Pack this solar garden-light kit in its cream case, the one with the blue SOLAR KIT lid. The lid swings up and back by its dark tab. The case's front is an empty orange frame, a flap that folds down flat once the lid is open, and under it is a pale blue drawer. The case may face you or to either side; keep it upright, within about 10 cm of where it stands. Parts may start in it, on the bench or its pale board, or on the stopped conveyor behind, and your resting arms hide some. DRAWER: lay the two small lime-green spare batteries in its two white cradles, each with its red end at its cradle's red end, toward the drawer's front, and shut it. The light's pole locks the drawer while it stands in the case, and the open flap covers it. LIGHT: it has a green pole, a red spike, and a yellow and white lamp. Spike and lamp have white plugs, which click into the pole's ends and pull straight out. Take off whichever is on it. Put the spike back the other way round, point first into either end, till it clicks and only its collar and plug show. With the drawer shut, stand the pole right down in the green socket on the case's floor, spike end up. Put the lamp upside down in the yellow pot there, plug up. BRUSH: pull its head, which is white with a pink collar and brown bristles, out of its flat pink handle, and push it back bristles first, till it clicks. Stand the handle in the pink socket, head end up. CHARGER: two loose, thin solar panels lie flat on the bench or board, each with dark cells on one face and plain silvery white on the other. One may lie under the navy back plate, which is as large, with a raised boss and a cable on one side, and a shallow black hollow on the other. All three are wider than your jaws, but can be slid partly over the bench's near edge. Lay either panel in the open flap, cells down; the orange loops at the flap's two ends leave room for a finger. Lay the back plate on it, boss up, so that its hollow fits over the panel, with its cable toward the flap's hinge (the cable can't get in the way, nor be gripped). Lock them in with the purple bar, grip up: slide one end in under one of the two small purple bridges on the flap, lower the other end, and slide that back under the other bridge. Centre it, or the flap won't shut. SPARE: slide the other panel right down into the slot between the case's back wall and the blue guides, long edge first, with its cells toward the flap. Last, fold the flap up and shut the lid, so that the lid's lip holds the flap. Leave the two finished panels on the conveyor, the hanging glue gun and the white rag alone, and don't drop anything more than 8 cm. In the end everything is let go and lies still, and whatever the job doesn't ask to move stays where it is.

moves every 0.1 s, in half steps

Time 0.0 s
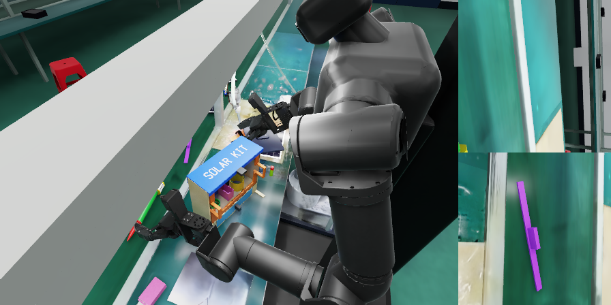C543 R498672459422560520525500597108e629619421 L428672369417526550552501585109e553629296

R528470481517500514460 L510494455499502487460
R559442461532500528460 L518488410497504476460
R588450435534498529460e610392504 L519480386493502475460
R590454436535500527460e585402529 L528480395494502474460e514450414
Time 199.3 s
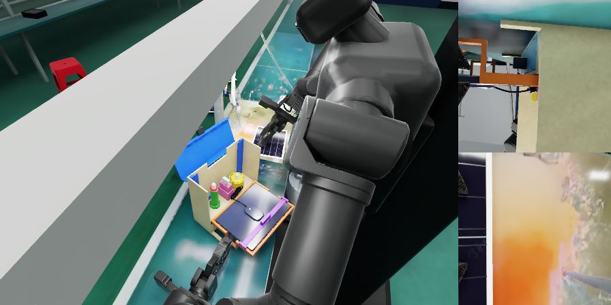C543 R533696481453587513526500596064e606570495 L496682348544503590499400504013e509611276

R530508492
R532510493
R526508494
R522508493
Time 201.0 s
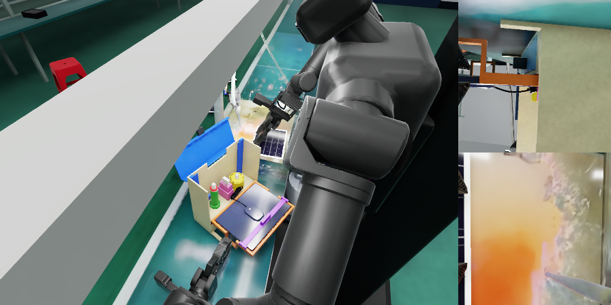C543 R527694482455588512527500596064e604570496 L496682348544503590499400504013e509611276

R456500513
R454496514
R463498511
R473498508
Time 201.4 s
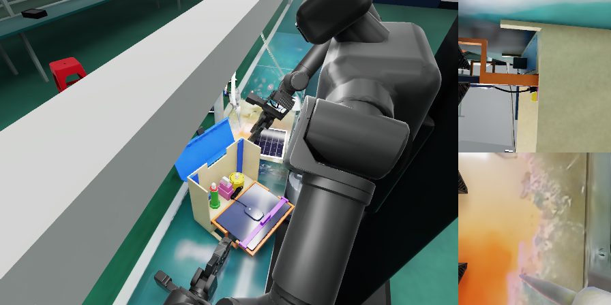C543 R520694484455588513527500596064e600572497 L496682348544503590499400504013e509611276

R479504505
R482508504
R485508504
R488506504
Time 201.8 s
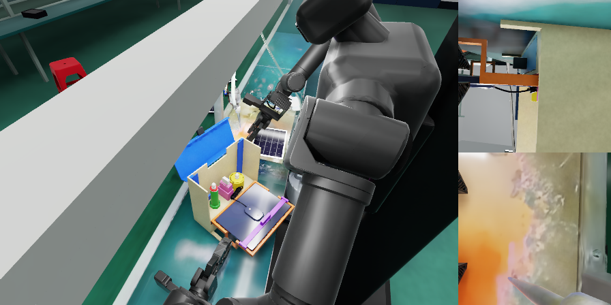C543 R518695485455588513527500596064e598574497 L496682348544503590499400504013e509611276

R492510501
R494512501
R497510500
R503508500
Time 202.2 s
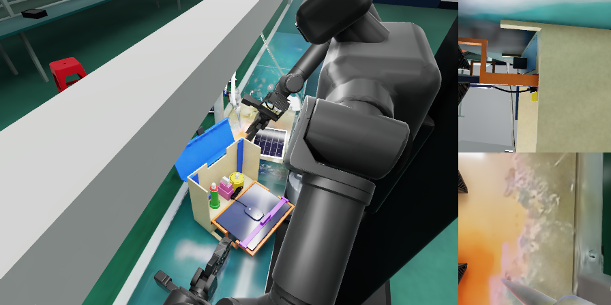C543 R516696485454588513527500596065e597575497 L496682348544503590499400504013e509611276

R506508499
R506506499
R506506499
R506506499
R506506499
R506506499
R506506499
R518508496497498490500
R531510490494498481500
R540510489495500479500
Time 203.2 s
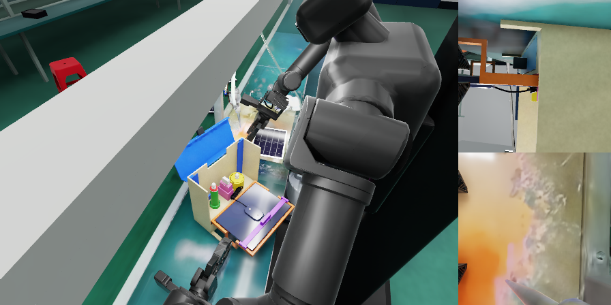C543 R518697485459591511526500596065e597574497 L496682348544503590499400504013e509611276

R543508488496500482500
R545510488496500482500
R545510488496500482500
R545510488494498484500
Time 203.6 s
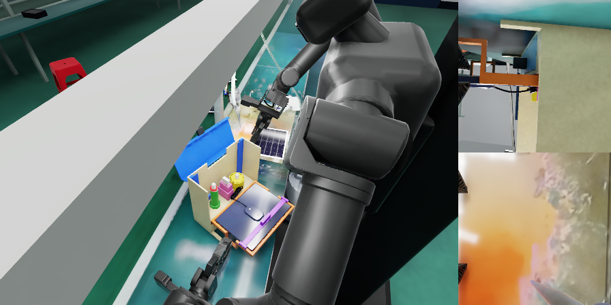C543 R523697483467594509527500596065e597573497 L496682348544503590499400504013e509611276

R548510488494498484500
R550510489496500482500
R551510487496500482500
R546510486495500487500
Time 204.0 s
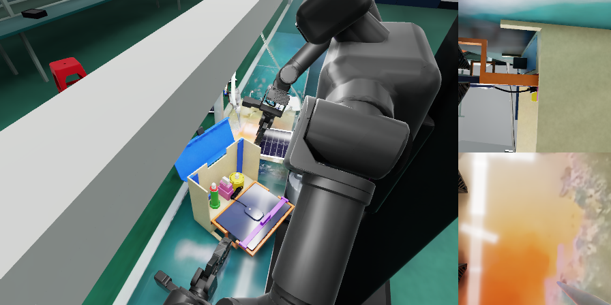C543 R529697481476597506526500597065e597572497 L496682348544503590499400504013e509611276

R543510488497500490500
R540510489497500490500
R533510492499500492500
R533508492497500493500
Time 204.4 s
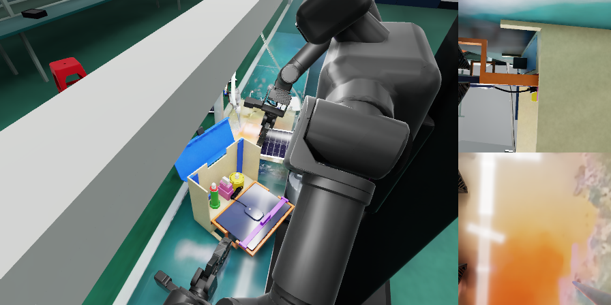C543 R532697481479597506526500596065e598571497 L496682348544503590499400504013e509611276

R536510491497500493500
R537510489497500493500
R535510488499498492500
R533510489499498492500
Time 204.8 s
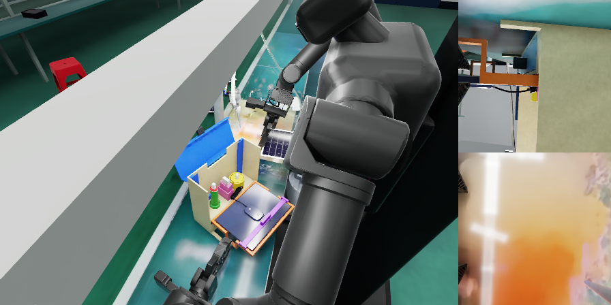C543 R535697480480598506526500596065e599571497 L496682348544503590499400504013e509611276

R527510492497500493500
R525510493497500493500
R525510493497500493500
R525508493
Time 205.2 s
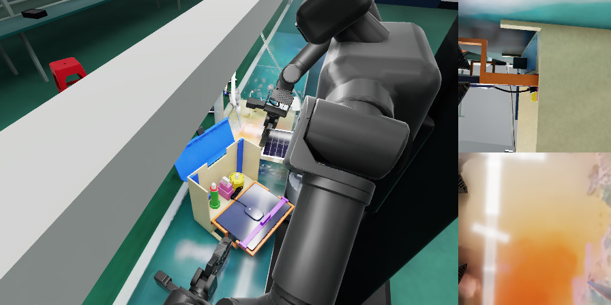C543 R535697480480598506527500596065e599571497 L496682348544503590499400504013e509611276

R523508495
R522508493
R522508493
R522508493
R531508490
R543510488
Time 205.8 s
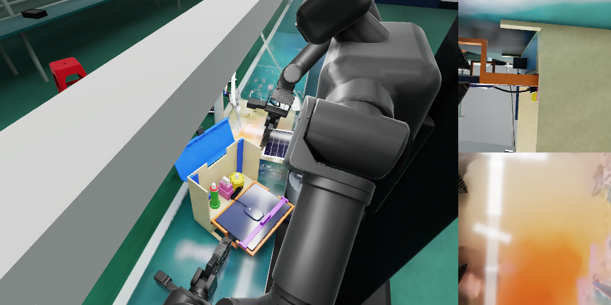C543 R537697480481598506526500596065e600570497 L496682348544503590499400504013e509611276

R537508489
R527508492
R512492496
R500474500
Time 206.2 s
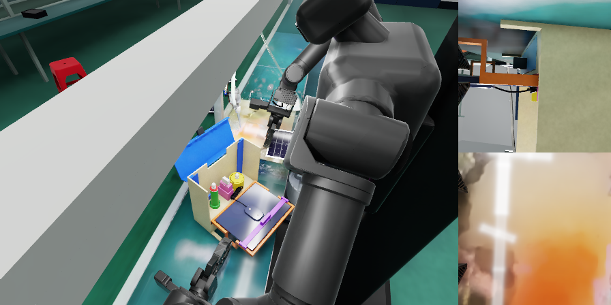C543 R540696478484599504526500596065e603569496 L496682348544503590499400504013e509611276

R508458499501502513500
R522454496505506528500
R572474482505510535500
R587488474503512544500
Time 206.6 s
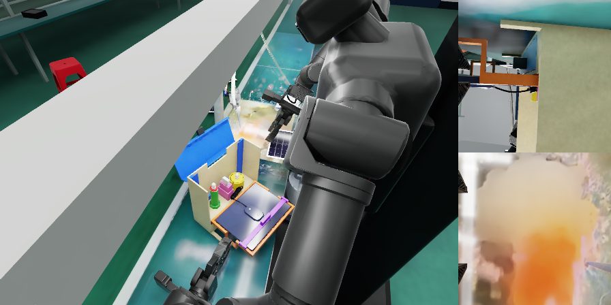C543 R543688478459591510530503595065e613561494 L496682348544503590499400504013e509611276

R608498466501516540500
R604504468500516534500
R575510477499510519500
R572510478494514515500
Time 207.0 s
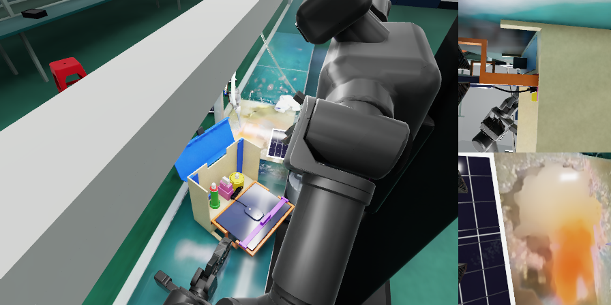C543 R558686474440578516539511592065e616565492 L496682348544503590499400504013e509611276

R563496484494524530500
R582506475487530525500
R580510466481530521500
R574508469476534517500
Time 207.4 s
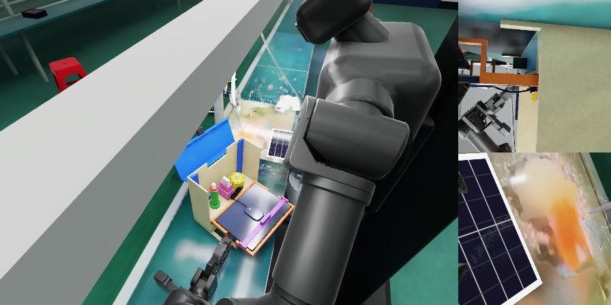C543 R571685472430566526555528578065e612583490 L496682348544503590499400504013e509611276

R569506473474538516500e551548455
R559504473473538518500e591510447
R563498484474544519500e609488440
R564498486475548524500e602492432
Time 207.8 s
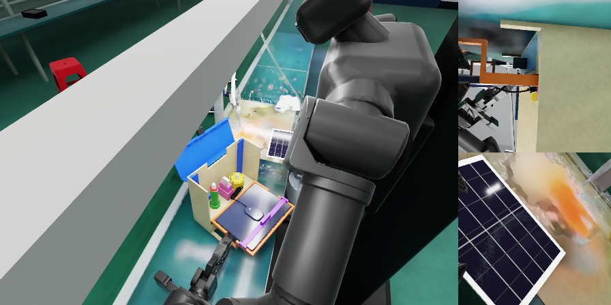C543 R579686468428562531566547558065e623588481 L496682348544503590499400504013e509611276

R563500488478550528500e593498428
R556502491481550533500e587504419
R545502492485548536500e584502410
R533506499489546539500e580508395
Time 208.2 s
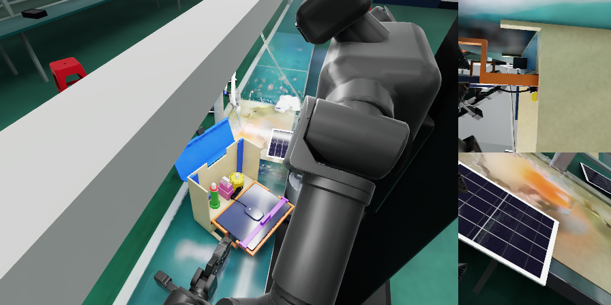C543 R586687465426550545566569531065e638590466 L496682348544503590499400504013e509611276

R525508506495544538500
R515512510502538538500
R506516509504536540500
R505520511505536538500
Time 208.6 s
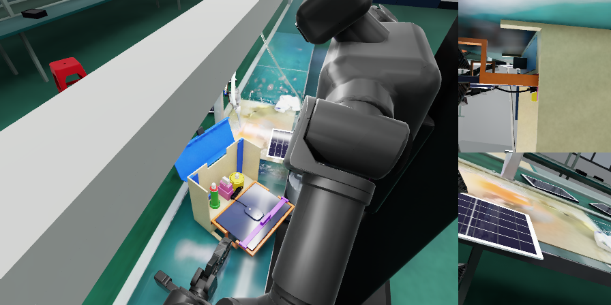C543 R589690465429530564549586514065e646596444 L496682348544503590499400504013e509611276

R503518510507536539500
R496518509505536541500
R493518507504536540500
R481514506502538538463
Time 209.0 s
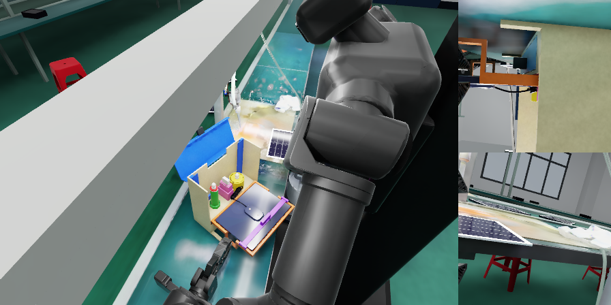C543 R588694465442509581525597507061e642607426 L496682348544503590499400504013e509611276

R472512505501542537463
R461506509497544535472
R456504510495542531489
R463500525498528523500
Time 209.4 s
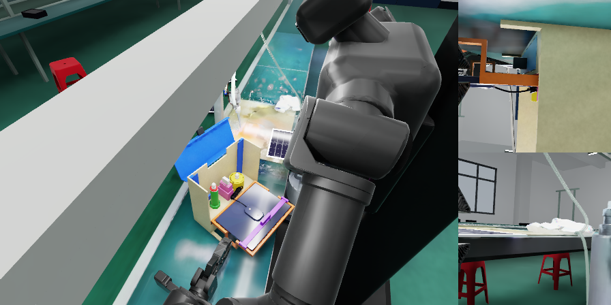C543 R582696467467502594504600500029e633615416 L496682348544503590499400504013e509611276

R469498540500516514500
R479498554502506504500
R479498557
R488498538
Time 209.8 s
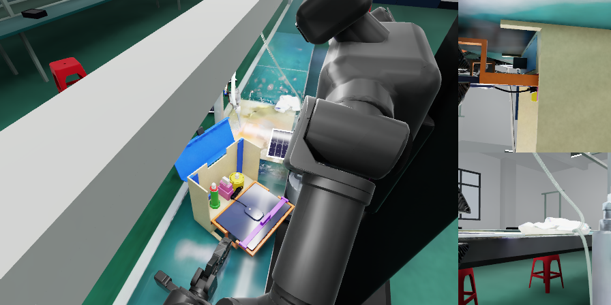C543 R577696476471500596501600500029e630618418 L496682348544503590499400504013e509611276

R495496514
hold
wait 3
R507504500
R513508499
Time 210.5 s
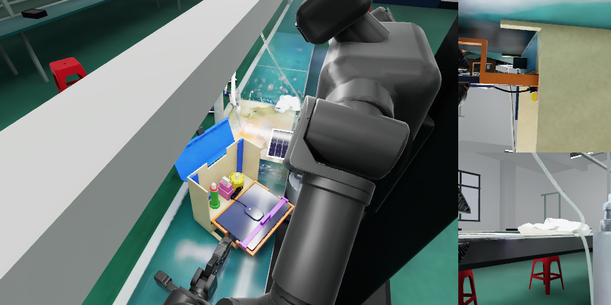C543 R577696477471500596500600500029e630618419 L496682348544503590499400504013e509611276

R510506500500500500472
R504502501500500500472
R502500501500500500481
hold
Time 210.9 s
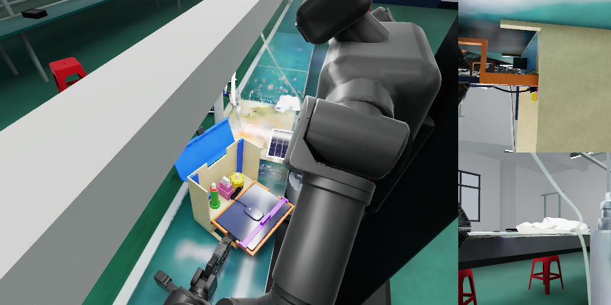C543 R578696476471500596500600500003e631617419 L496682348544503590499400504013e509611276

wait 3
R498472496499496502499
R495444494499494504499
R473420469500478517499
R452416446498462528499
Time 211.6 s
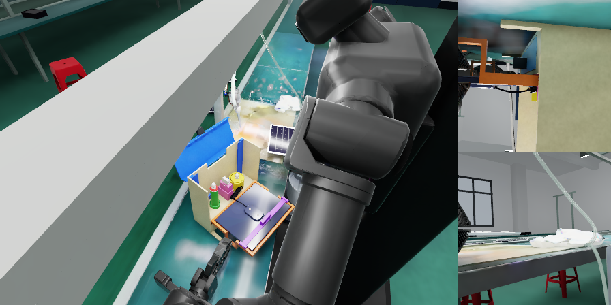C543 R575685473461499592492600498003e638611422 L496682348544503590499400504013e509611276

R446416435495456531499
R447416433495456531499
R444414433497456532499
R446414435497456532499
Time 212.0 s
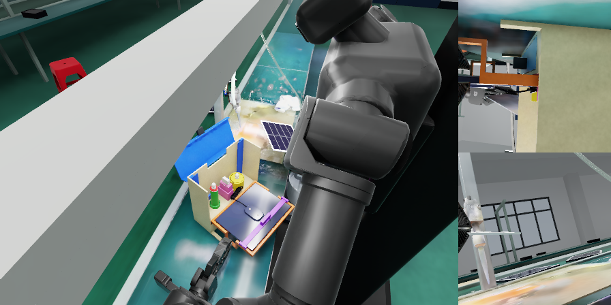C543 R563669460435490575473596489003e645602433 L496682348544503590499400504013e509611276

R445416436497456532499
R446418437500454532499e506476543
R446426442506456526499e501486537
R448438449512458521499
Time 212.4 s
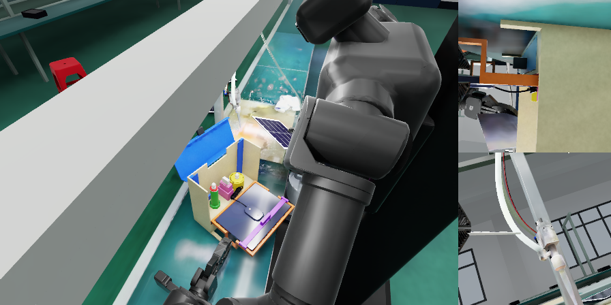C543 R552654447417475551461590479003e646598443 L496682348544503590499400504013e509611276

R443444452520458517499
R441450456527458514499
R441452456532460513499
R439454454536460511499
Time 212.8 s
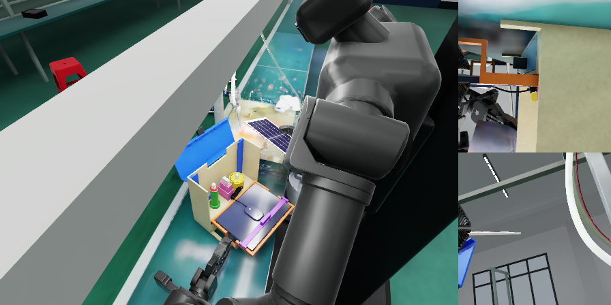C543 R541645437409462517460590485003e641598454 L496682348544503590499400504013e509611276

R438450449536462508499
R438444446539464508499
R438438442540466506499
R437434440543468506499
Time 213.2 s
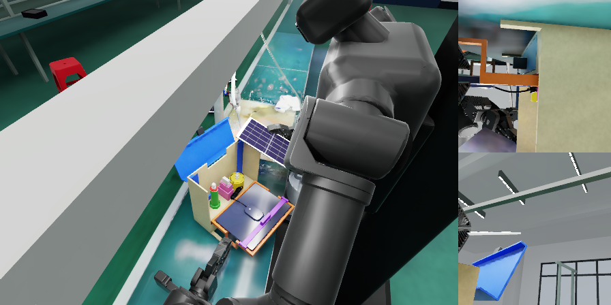C543 R528636425410462481461592502003e635596465 L496682348544503590499400504013e509611276

R436430438543468506499
R435428436543468506499
R435428436543468506499
R436426435543468506499
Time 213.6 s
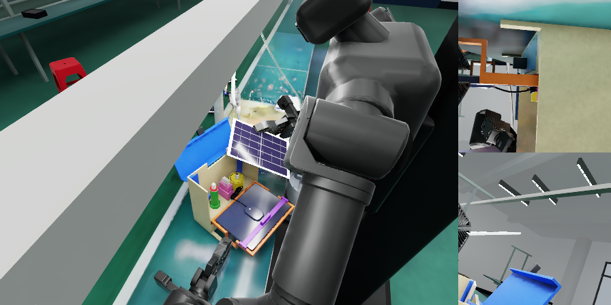C543 R515626411417474450459589521003e627590477 L496682348544503590499400504013e509611276

R437426436543468506499
R439424437543468508499
R442428444545470510499
R445430449546474511499
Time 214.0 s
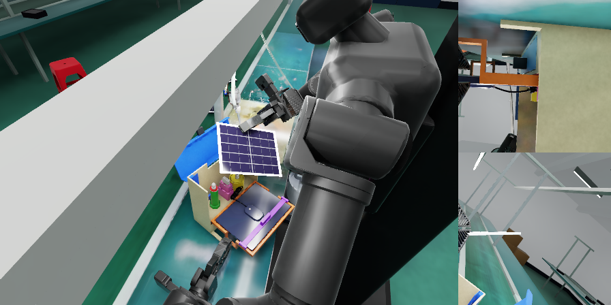C543 R503616399431494428453579539003e615585487 L496682348544503590499400504013e509611276

R452434454548476515499
R456436459548478515499
R460442467551482519499
R464440472551482521499
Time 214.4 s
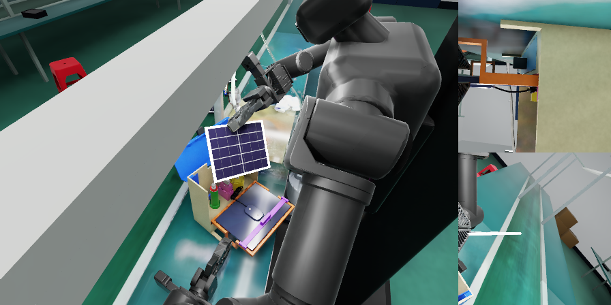C543 R495609392442519421442558557003e603587491 L496682348544503590499400504013e509611276

R470448476553484523499
R472450480553486525499
R479456481553488525499
R479456481555488527499
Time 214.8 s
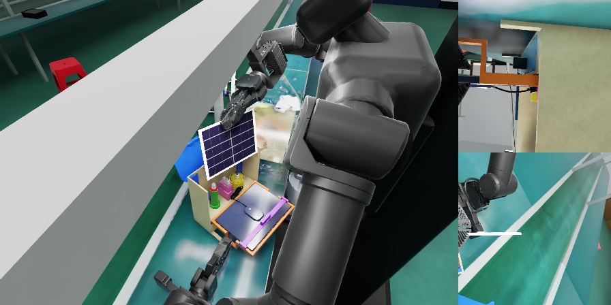C543 R491604389444543429432524569003e584590492 L496682348544503590499400504013e509611276

R478464487547488524499
R471470492539488521499
R462490512524494512499
R458502524508496506499
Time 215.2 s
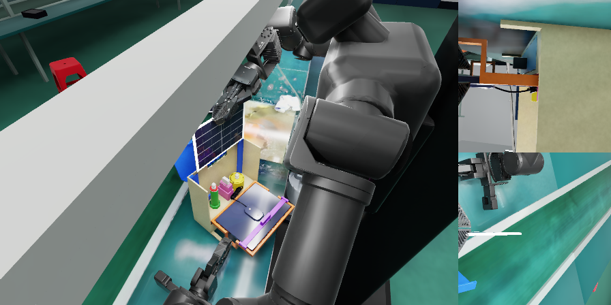C543 R485601390443553437426500567003e566588491 L496682348544503590499400504013e509611276

R473508520
R493502507
R501496496
R500496497
R500496497
R500496497
R500496497
R500496497
hold
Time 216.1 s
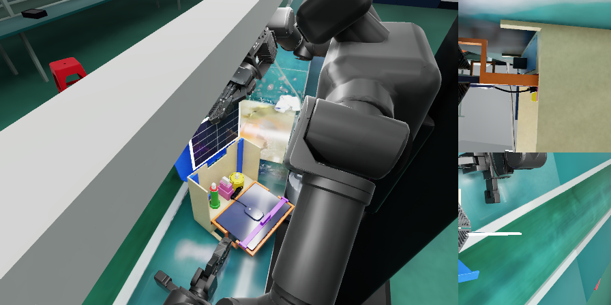C543 R483602392443553437426500567003e567588491 L496682348544503590499400504013e509611276

hold
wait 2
R500506500
R500512500
R503514500
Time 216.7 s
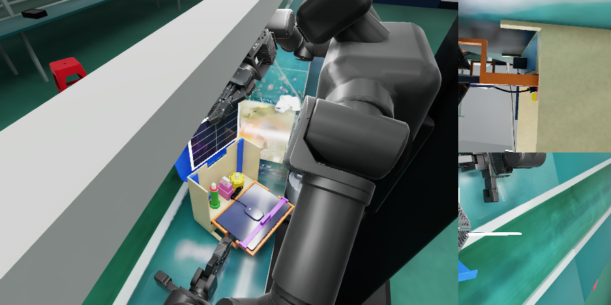C543 R482603392443552437426499567003e567589491 L496682348544503590499400504013e509611276

R504516501
R504518501
R504516501
R503516500
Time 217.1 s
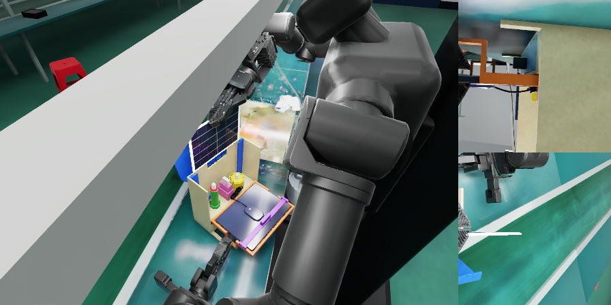C543 R483605392443552437426499567003e569590491 L496682348544503590499400504013e509611276

R502518501
R504514501
R504514501
R503516500
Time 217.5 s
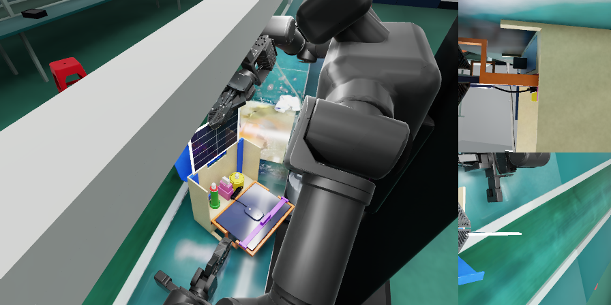C543 R483607392442552437426499567003e570590491 L496682348544503590499400504013e509611276

R503514500
R500500500500500500499
hold
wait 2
R502500501
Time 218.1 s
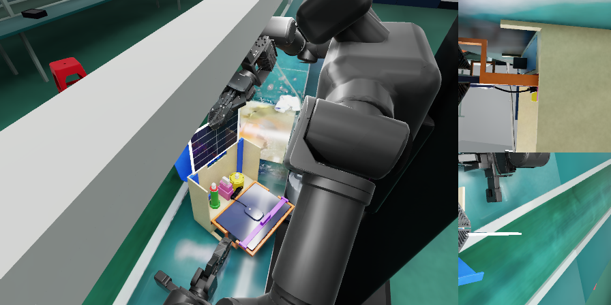C543 R483607392442552437426499567003e570591491 L496682348544503590499400504013e509611276

R503500502
R502500504
R504502505
R503502502
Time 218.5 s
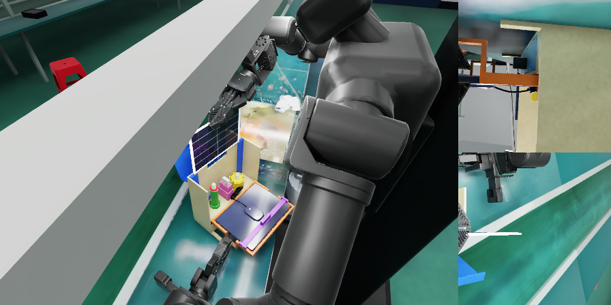C543 R483607392442552437426499567003e571590491 L496682348544503590499400504013e509611276

hold
R501504498
R501508498
R503512500
